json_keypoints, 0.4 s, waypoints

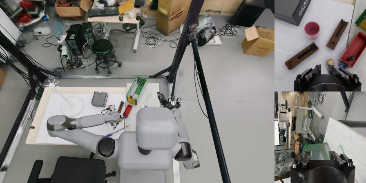R 507 -137 158, 82 36 -45, -41 -18 -89, 45. L 310 237 79, 31 7 -95, 25 -97 1, 17. Camera -105 30 1365, 47 1 -88, 1 -100 -1
{"right": {"points": [409.4, -180.6, 211.9, 520.6, -131.5, 186.5, 494.0, -143.4, 128.9]}, "left": {"points": [272.6, 227.8, 193.0, 314.9, 218.6, 79.5, 305.4, 254.7, 79.2]}}

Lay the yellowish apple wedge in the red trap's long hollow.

{"right": {"points": [409.5, -180.5, 212.1, 520.7, -131.2, 186.7, 494.1, -143.2, 129.1]}, "left": {"points": [258.5, 198.2, 190.3, 291.5, 186.8, 73.9, 281.7, 223.6, 73.8]}}
